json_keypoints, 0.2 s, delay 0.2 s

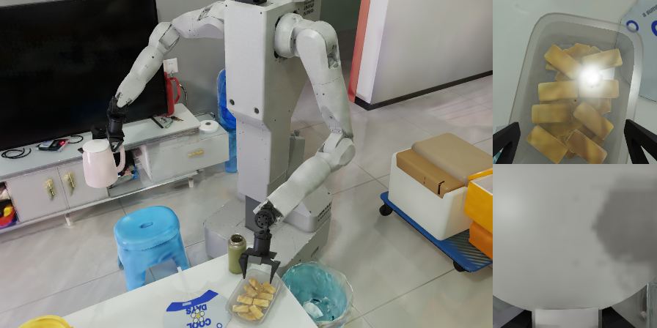R 373 -579 208, 25 -14 -96, -47 -88 0, 32. L 514 351 108, 46 20 -86, 38 -92 -1, 89. Base. Camera 1335 933 1270, -65 -50 -56, -61 79 0
{"right": {"points": [343.4, -562.2, 322.7, 385.6, -555.5, 207.5, 361.0, -601.7, 207.8]}, "left": {"points": [458.7, 326.7, 211.8, 534.5, 300.7, 107.3, 493.2, 401.3, 108.9]}, "base": [0.0, 0.0, 0.000]}

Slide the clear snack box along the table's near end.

{"right": {"points": [343.4, -562.4, 322.8, 378.1, -570.0, 207.7, 368.7, -587.7, 207.8]}, "left": {"points": [461.1, 319.5, 209.1, 536.7, 291.9, 104.5, 494.3, 393.4, 104.9]}}
